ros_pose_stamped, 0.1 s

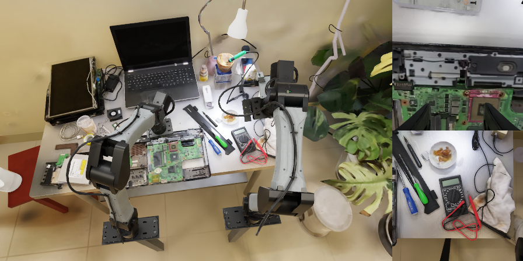R 273 -269 318, 46 0 -89, 3 -100 1, 98. L 354 89 92, 21 -1 -98, 10 -100 3, 43. Camera -165 -22 972, 51 -3 -86, -11 -99 -2
right_pose: {position: {x: 0.2732, y: -0.2691, z: 0.3178}, orientation: {x: 0.972, y: 0.014, z: 0.236, w: 0.001}}
right_gripper: {position: 0.0982}
left_pose: {position: {x: 0.3541, y: 0.0886, z: 0.0924}, orientation: {x: 0.993, y: 0.049, z: 0.105, w: 0.008}}
left_gripper: {position: 0.0429}

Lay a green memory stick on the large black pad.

right_pose: {position: {x: 0.2733, y: -0.2691, z: 0.3180}, orientation: {x: 0.972, y: 0.013, z: 0.237, w: 0.001}}
left_pose: {position: {x: 0.4007, y: 0.1487, z: 0.0941}, orientation: {x: 0.993, y: 0.075, z: 0.091, w: 0.010}}
left_gripper: {position: 0.0421}
